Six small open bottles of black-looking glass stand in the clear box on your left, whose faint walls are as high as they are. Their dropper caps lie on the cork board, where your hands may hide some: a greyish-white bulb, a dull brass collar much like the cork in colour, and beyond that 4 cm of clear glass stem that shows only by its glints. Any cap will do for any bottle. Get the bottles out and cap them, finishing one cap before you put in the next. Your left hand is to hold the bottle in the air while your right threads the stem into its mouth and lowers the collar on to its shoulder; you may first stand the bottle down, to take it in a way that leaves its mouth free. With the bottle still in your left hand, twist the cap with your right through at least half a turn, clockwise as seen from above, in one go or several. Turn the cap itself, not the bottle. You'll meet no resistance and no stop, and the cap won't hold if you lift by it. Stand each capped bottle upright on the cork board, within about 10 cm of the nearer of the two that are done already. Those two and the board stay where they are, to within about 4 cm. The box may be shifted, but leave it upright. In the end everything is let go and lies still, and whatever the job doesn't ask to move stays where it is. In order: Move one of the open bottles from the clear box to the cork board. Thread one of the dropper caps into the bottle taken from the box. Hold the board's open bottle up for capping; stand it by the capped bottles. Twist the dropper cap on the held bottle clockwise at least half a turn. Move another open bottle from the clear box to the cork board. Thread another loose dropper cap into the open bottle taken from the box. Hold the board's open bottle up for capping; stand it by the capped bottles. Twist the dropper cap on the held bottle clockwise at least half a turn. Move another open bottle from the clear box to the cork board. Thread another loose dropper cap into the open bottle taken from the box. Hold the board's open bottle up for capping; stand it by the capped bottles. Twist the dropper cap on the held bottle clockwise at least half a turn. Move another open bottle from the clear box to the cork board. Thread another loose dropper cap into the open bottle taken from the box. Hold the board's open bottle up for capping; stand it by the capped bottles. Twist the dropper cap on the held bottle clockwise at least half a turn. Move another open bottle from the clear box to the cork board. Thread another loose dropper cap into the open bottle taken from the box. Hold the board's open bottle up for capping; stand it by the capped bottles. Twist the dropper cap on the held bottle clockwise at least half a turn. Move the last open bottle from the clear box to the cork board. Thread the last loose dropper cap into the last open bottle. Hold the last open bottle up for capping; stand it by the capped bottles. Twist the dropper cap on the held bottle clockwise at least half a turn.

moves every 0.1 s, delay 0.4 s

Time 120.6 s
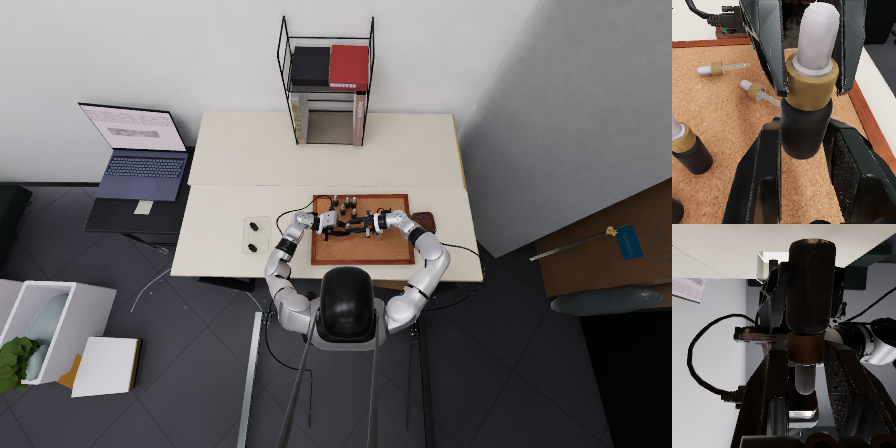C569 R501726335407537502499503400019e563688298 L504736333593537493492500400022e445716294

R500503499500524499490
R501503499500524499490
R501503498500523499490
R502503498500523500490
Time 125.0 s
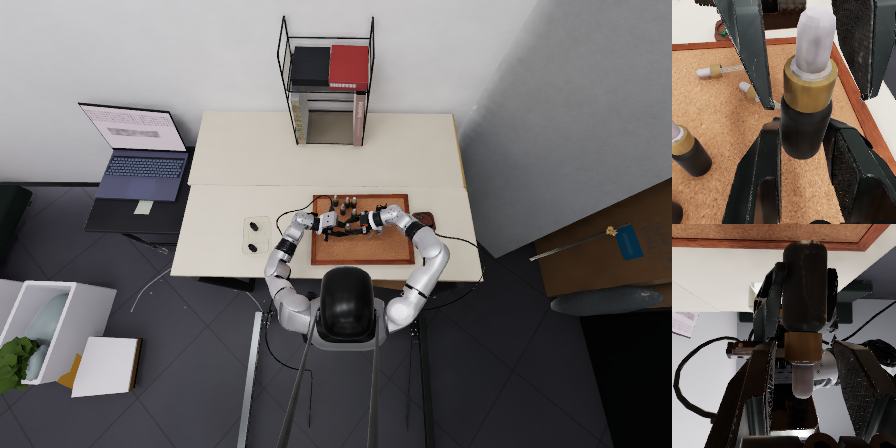C569 R500726334416555494507500400033e559681300 L504736332593536493492501400022e444717293

R501500501500500500476
R501500501500500500476
R501501501500502500488
R500503500500505500491
R500503500500511500491
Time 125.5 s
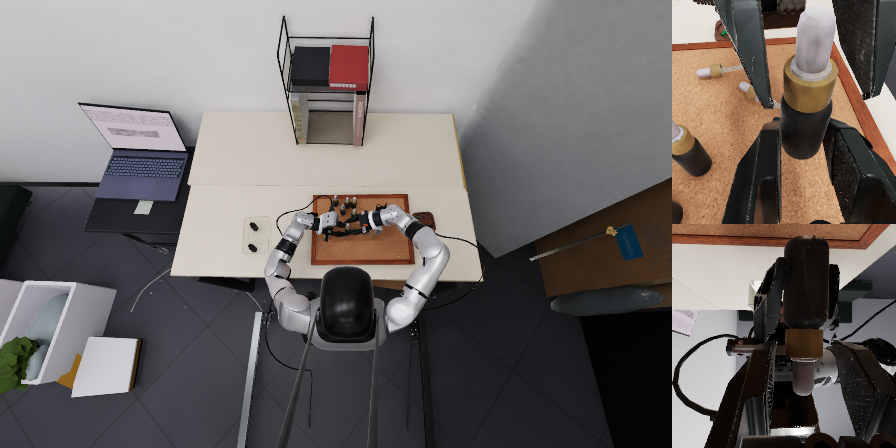C569 R500726334416554494508501400028e559681300 L504736332593536493492501400022e444716293

R501504499499516500491
R500504499499520500490
R501505499499523499490
R501506499499524499490
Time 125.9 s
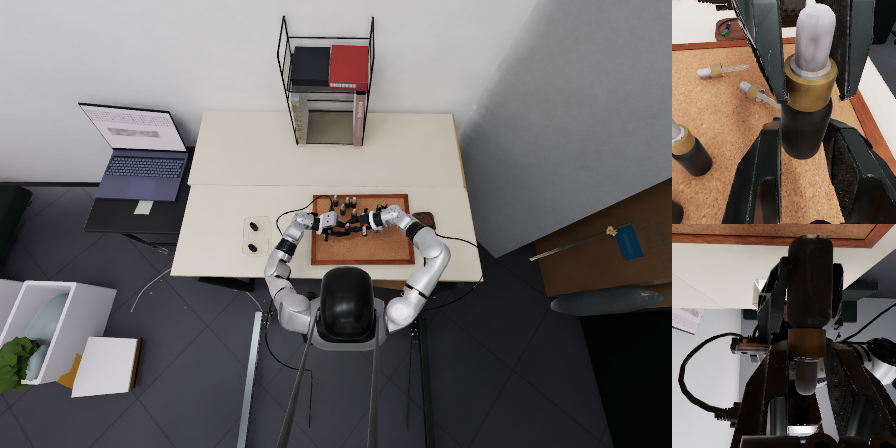C569 R500726335416554498504502400019e560680299 L504736332593536493492501400022e444716293

R501506498498524500490
R501506498498524500490
R501506498498525500490
R502506497498524500490
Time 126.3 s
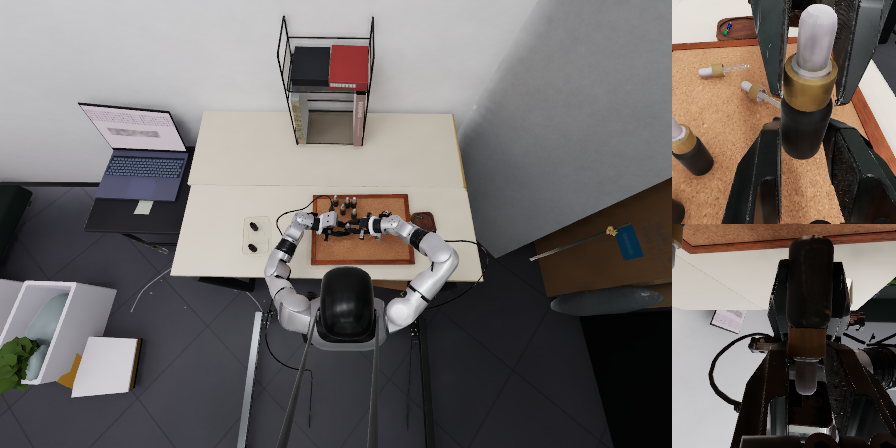C569 R500726336418553519480504402019e564678295 L504736332593536493492501400022e444717293

R502505497498524500490
R502504497499524500490
R502504497499525500490
R502504497498524500490
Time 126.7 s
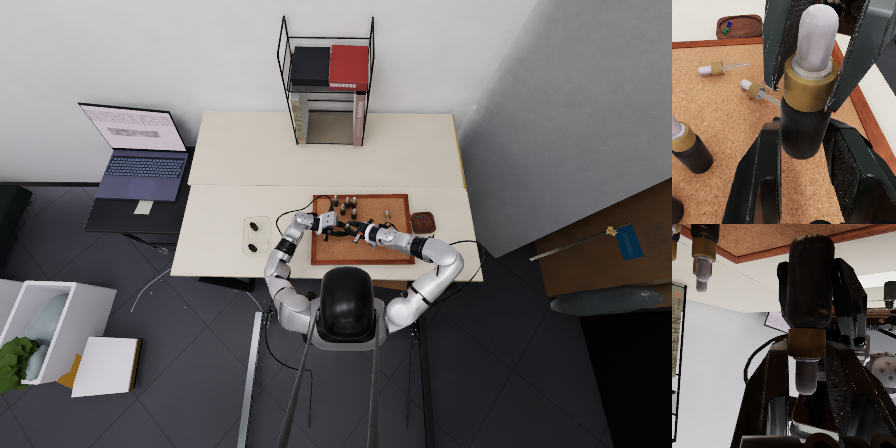C569 R500726336427552544452505413019e566676293 L504736332593537493493501400022e444717293

R502503497498524500490
R502503497499523500490
R502502497499522501490
R502502497499517501490
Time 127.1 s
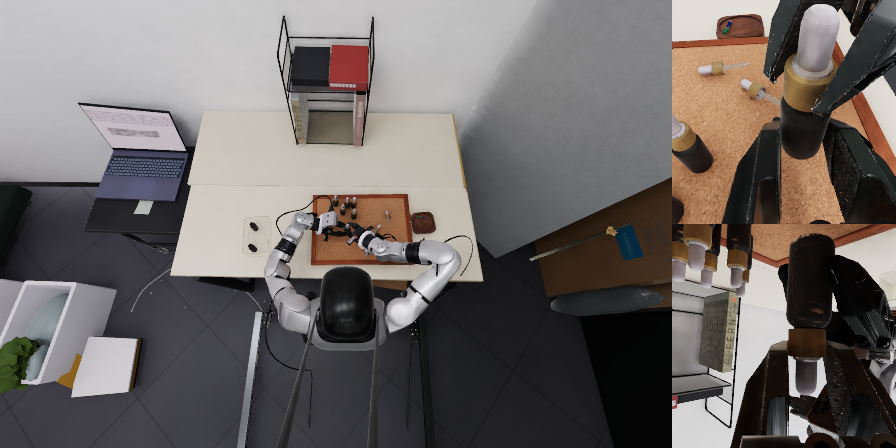C569 R501726337443551564428506431019e564677295 L504736332593537494493501400022e444717293

R502502497499512501490
R501502497499505500523
R501502497498500500523
R501502497498493500515
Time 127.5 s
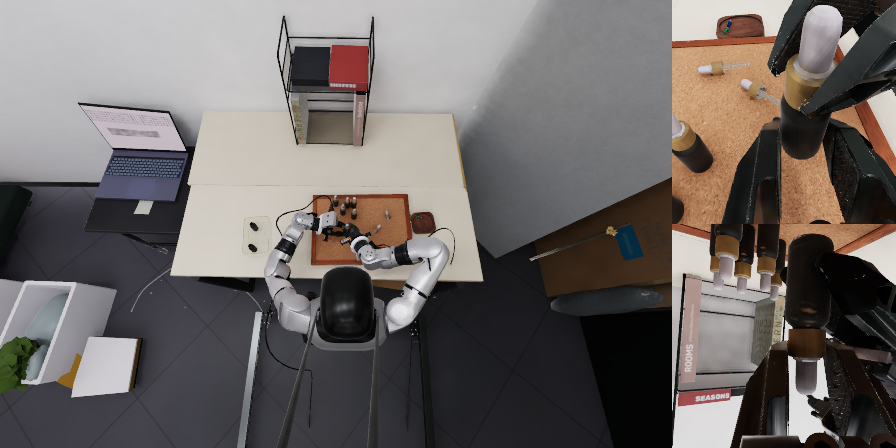C569 R502726337463550578411507454019e559680300 L504736332593537493493501400022e444717293

R501502497498487500500 L499501501
R499502496498481499500
R498503495499476498500
R497504495499474497500
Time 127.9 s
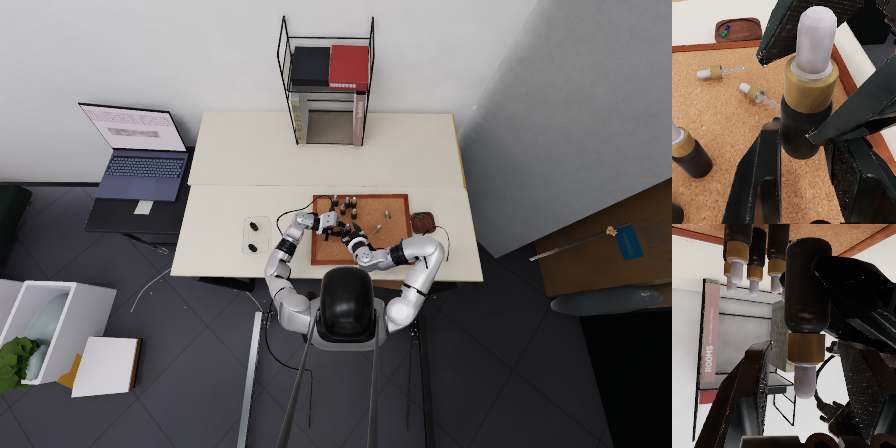C569 R503726337468550580408505460039e557681301 L504735332593536493492501400022e444717293

R497505496498474497500
R497505495498474497500
R499504496498475498500
R499504496498475498500
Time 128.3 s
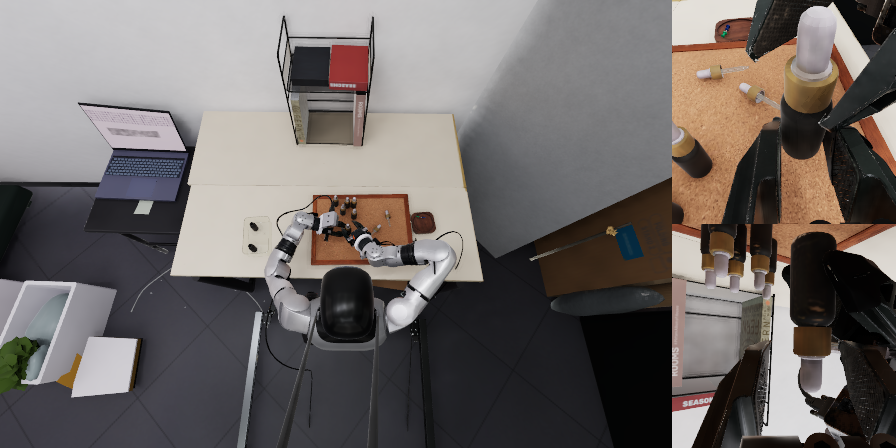C569 R503725337451551571419504441040e563678296 L504736332593536493492501400022e444717293

R499503497499475498500
R500503498499476498500
R500502498499476498500
R500502497499476498500
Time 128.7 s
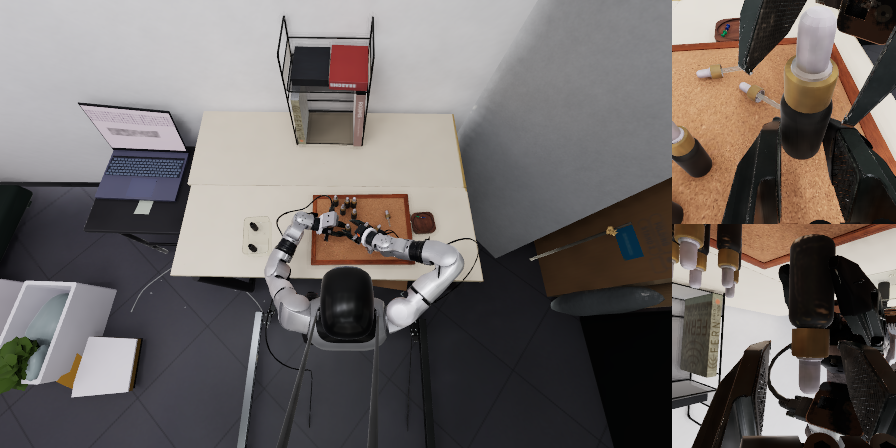C569 R501726337433553552441503420040e566676293 L504736332593536493492501400022e444716293

R501502498499476498500e494509508
R501501497499478499500
R501499498499480499500
R500497498500486500500
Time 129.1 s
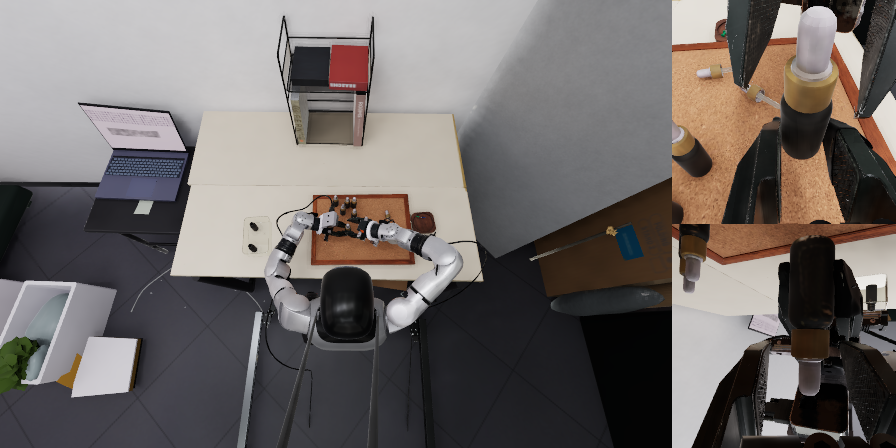C569 R500726336421554529467502406040e565677294 L504736332593536493492501400022e444716293

R501499499500492500500
R501500499500497500493
R500501499500499500493
R500501499500499500472
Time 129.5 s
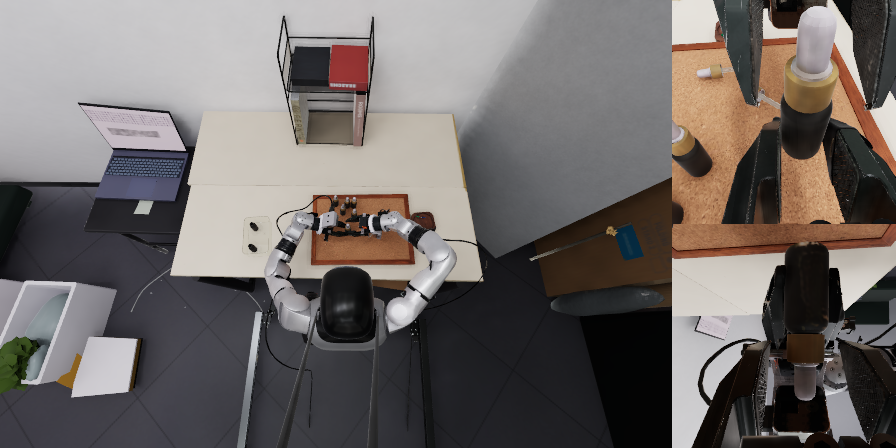C569 R500726335417555507492501400040e563679297 L504736332593536493492501400022e444716293

R500501499500499500475
R500501500500503500487e498494500
R500501500500506500491e500492498
R499502499499513501491
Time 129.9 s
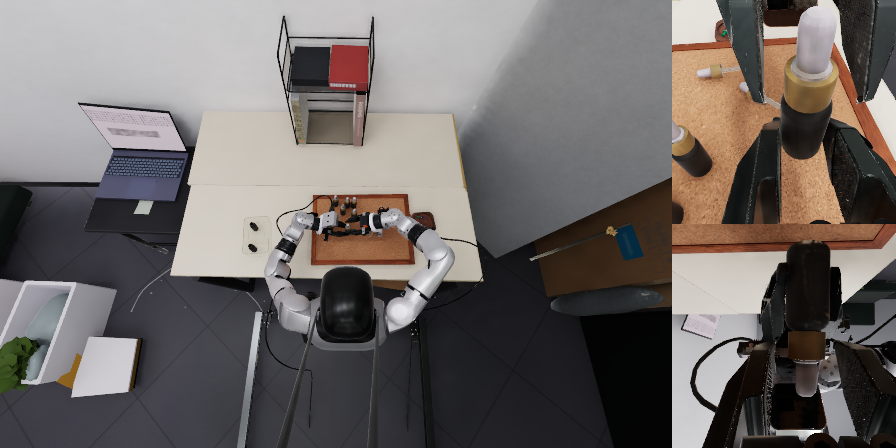C569 R500726335417555503497501400028e562680298 L504736332593536493492501400022e444716293

R500504499499518501491
R500504499499522501490
R500504499499523500490
R500504498499524500490
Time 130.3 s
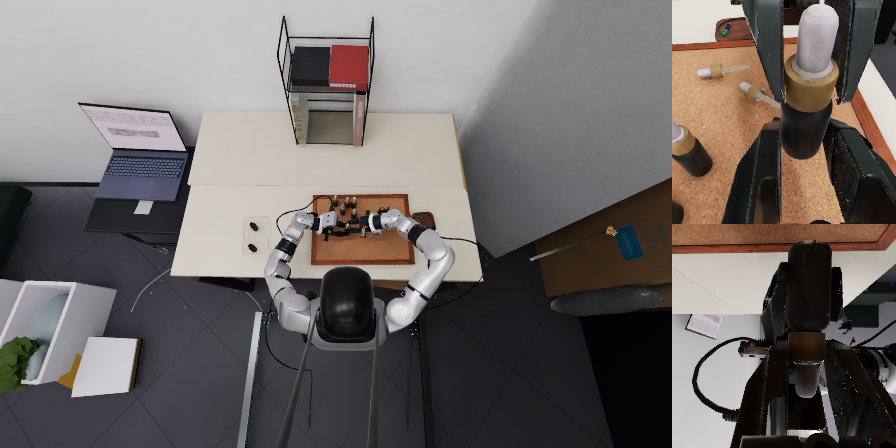C569 R500726335417556507493502400019e562678297 L504736332593536493492501400022e444716293

R501505498499524500490
R501504497499524500490
R501504497499524500490
R501504497498524500490
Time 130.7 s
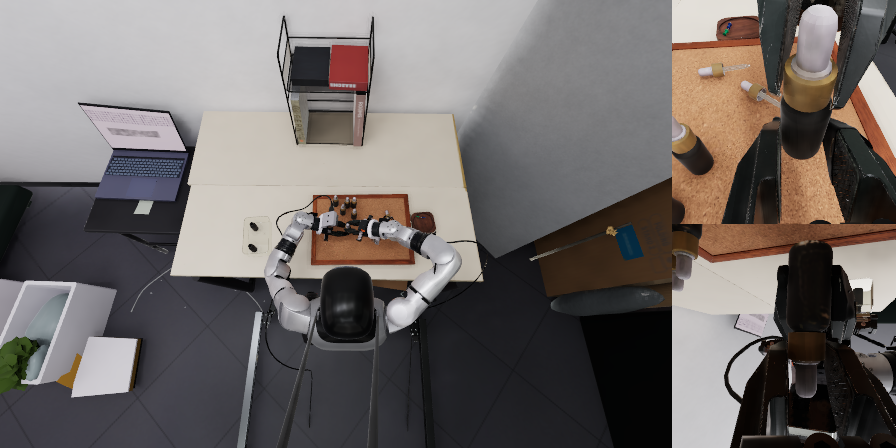C569 R500726336421554530467504406019e565676294 L504736332593536493493501400022e444716293

R501503497498523500490
R502503497499524501490
R502502498499524501490
R502502498499523501490
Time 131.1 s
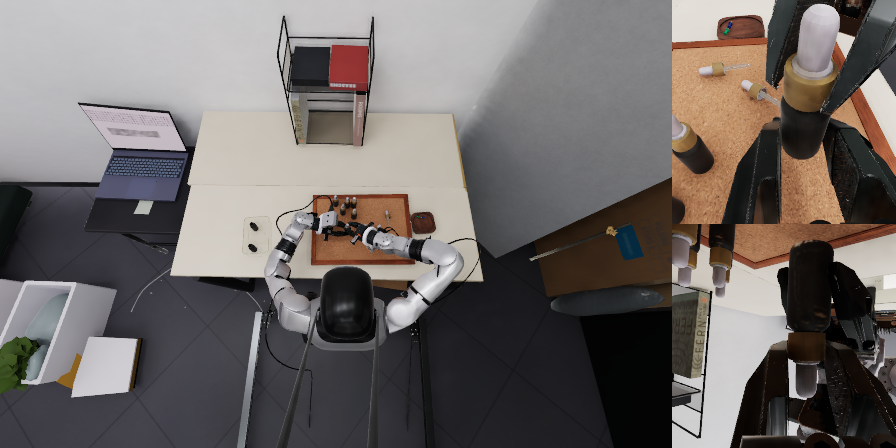C569 R501726336433553553441506420019e565676294 L504736332593536494493501400022e444716293

R502501497499523501490
R501501497499519501490
R501501497499515501490e489513509
R501501497499508501490e496510504
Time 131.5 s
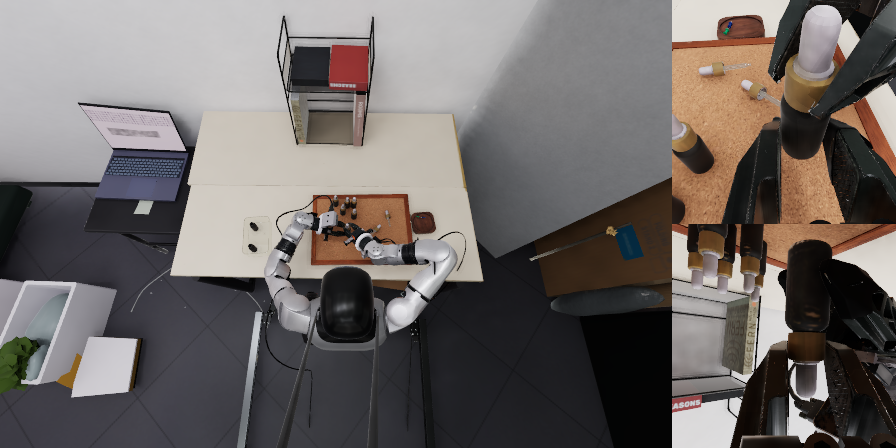C569 R502726337451552570420506440019e562678297 L504736333593536494493501400022e444716293

R500501497
R499501497
R498501497
R499502497
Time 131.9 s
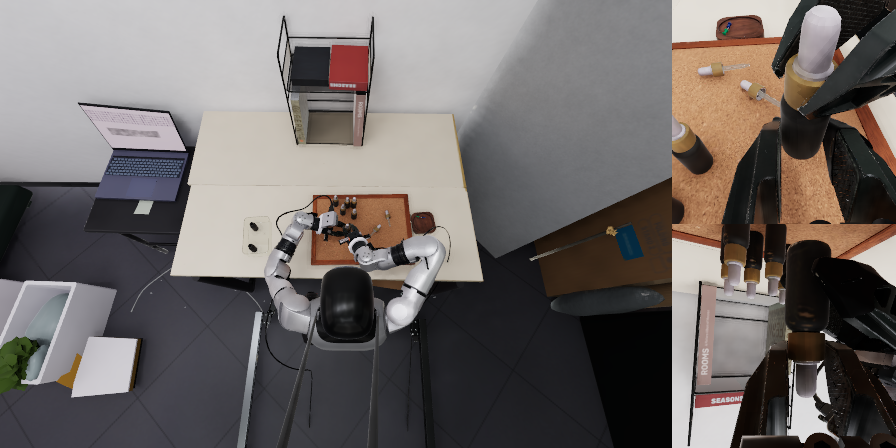C569 R503726337468551580408505460019e557681301 L504736332593536493492501400022e444716293

R499502497
R499501497
R499501497
R499501498
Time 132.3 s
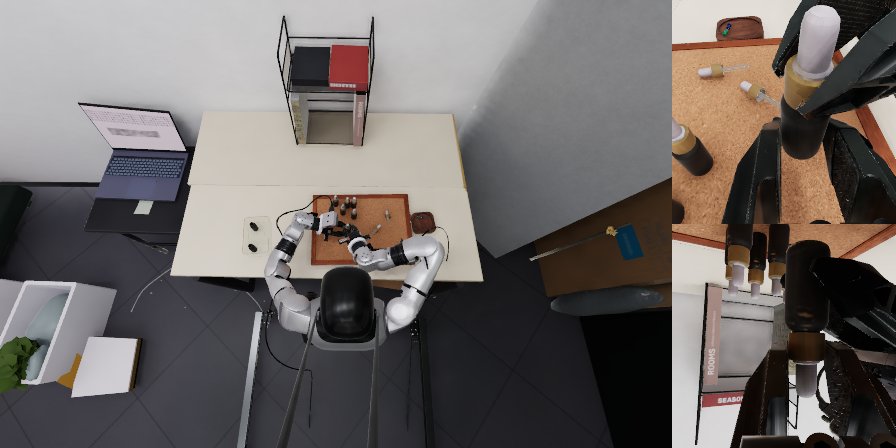C569 R503726336470551580408505462019e557682301 L504736332593536493492501400022e444716293

R499501499
hold
hold
hold
hold
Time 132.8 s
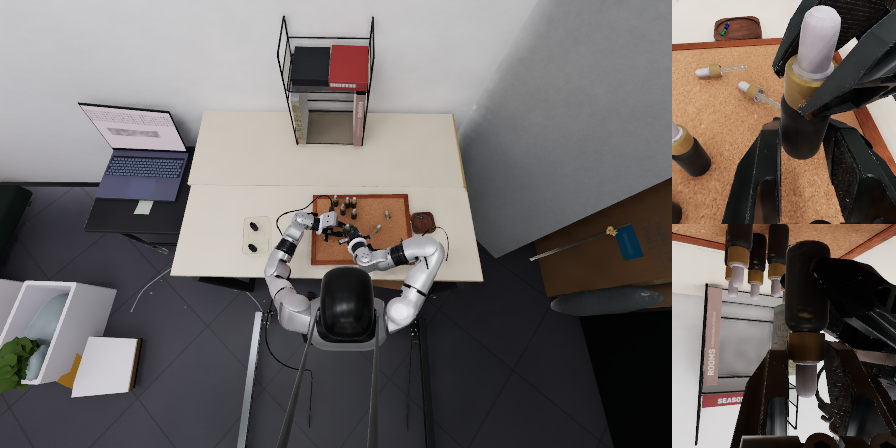C569 R503726336470551580408505462019e557682301 L504736332593536492492501400022e444716293

hold
R499501499500499500523
R499501499500499500523
R501500499500500499515
R504497500
R507497493 L499501500
R509496485 L498501501500499501490
R510496481500502501500 L493503506499494501490
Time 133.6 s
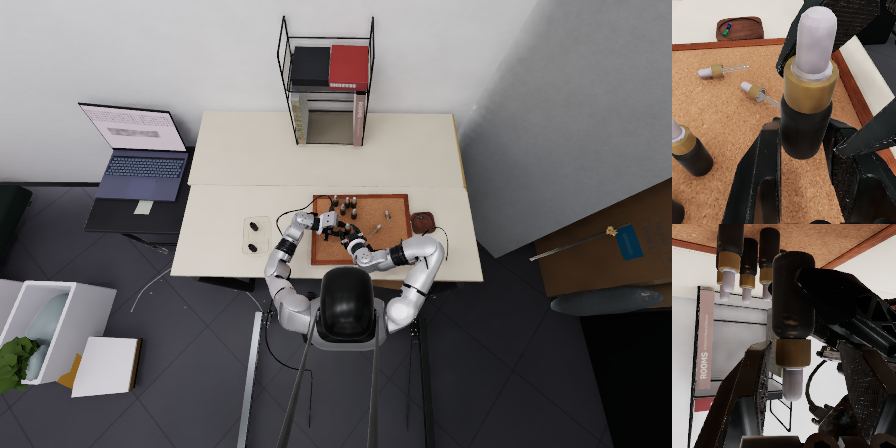C569 R502727335467552579409504459040e557683301 L504736332593536493492501400022e444716293

R511497479 L488505511499489501490
R511499487497504501517 L481506517499482500490
R510500494496506501517 L477507520499479500490
R509503501494507501509 L476507522499477500490
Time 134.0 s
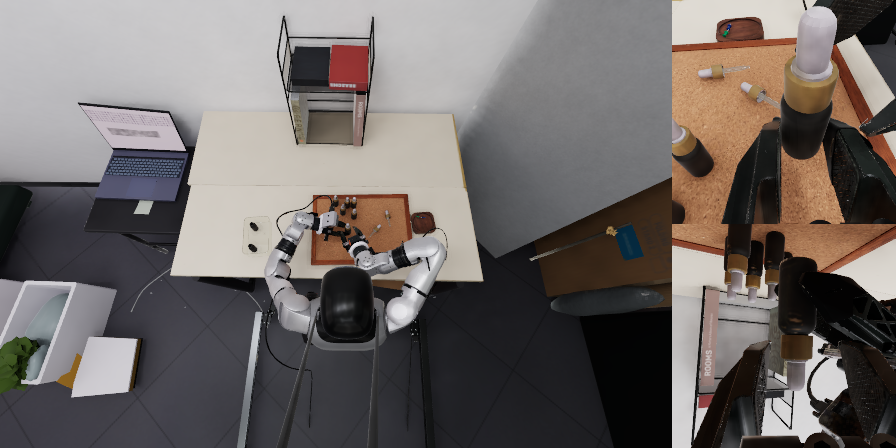C569 R504726332468552579408505460040e558682301 L504736333593536494493501400022e444717293

R509503504493508502500 L476506523500476500490
R509503506493508502500 L475507523499476500490
R509503507493509502500 L474507523499476500490
R510504508493509501500 L473507524499476501490
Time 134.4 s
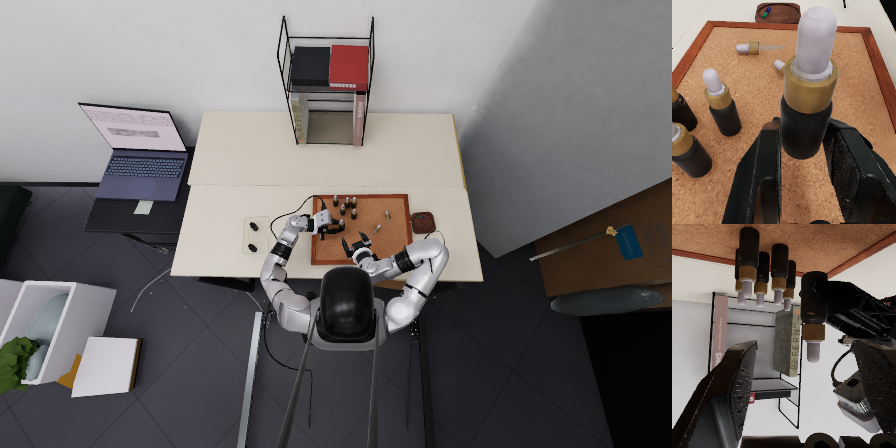C569 R507726327471554579407503464056e560683300 L498738338592538513514500401022e441718290

R510504508493509501500 L472507523499476501490
R510503508493509501500 L473507523499476501490
R509503507493509502500 L473509523499476501490
R510503508493509502500 L480511522500480501490
